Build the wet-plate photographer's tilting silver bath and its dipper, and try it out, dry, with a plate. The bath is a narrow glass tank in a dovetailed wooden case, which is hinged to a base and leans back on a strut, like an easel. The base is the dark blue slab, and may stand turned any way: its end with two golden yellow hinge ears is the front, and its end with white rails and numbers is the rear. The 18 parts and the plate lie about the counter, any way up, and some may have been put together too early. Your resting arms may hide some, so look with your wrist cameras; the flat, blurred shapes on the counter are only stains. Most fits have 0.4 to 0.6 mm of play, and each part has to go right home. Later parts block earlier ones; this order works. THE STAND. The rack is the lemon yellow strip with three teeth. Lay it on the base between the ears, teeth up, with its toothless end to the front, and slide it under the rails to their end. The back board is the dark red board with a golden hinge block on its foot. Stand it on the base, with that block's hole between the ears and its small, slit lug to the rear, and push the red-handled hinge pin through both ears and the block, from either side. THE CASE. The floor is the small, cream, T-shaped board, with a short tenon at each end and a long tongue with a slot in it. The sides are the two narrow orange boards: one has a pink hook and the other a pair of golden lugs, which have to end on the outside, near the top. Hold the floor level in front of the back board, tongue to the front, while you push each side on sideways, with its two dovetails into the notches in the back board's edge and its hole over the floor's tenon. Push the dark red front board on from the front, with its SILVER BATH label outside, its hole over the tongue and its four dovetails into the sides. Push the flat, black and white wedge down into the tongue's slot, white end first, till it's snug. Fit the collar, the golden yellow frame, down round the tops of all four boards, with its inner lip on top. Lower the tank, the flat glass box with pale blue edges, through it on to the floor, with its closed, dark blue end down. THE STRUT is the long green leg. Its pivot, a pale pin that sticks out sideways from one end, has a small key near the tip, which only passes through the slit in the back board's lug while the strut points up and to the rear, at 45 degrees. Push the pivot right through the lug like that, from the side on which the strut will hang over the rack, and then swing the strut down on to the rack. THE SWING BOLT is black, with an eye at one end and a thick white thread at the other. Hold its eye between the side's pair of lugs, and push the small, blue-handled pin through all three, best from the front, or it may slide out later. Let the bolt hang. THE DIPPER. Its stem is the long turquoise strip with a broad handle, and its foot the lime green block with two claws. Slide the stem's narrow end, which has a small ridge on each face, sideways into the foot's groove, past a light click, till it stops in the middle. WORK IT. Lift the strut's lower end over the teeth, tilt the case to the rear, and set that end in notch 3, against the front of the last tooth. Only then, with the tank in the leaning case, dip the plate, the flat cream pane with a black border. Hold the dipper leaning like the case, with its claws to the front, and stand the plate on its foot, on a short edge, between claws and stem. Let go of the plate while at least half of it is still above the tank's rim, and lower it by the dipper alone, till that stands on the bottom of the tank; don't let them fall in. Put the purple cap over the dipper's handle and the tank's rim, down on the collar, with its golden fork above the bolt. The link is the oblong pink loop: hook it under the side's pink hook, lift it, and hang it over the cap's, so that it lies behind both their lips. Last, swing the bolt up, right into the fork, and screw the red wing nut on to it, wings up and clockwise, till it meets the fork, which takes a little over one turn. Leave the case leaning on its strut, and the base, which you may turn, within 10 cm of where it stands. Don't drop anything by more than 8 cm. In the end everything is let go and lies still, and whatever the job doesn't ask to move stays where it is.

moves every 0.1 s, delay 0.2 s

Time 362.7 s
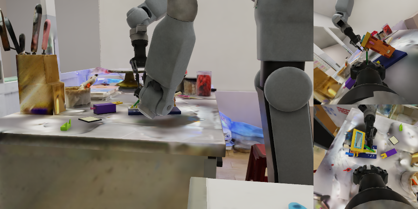C510 R480538561505596471401500483019e544418614 L481545538481512597576564506007e516452429

L501502500e497496506
Le497496506
L501502500e497496505
L500502500e497497505
L500502499e497497505
L501502499e497497505
L501502499e497496506
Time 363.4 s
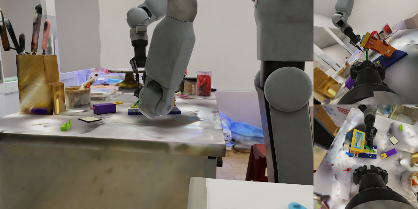C510 R480538561505596471401500483019e544418614 L481545539481512597576564506007e516452429

L501502499e497496506
Le497496505
Le497496505
R501500504502493502509 L500501500499500500514
